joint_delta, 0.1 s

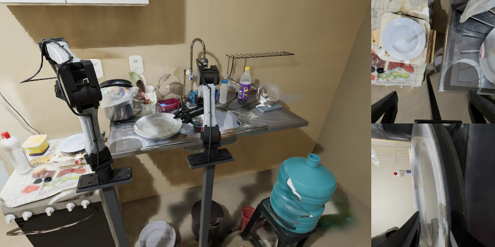R joints -14 126 70 -43 -70 -15, 367 -161 41, 17 92 -35, 1 -35 -94, 28. L joints 25 80 93 -84 12 14, 267 314 277, 37 -5 -93, 13 -99 11, 81. Camera -638 75 608, 83 -24 -50, -28 -96 0

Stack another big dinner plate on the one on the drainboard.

R531397464584585607508 L648582411542653565487
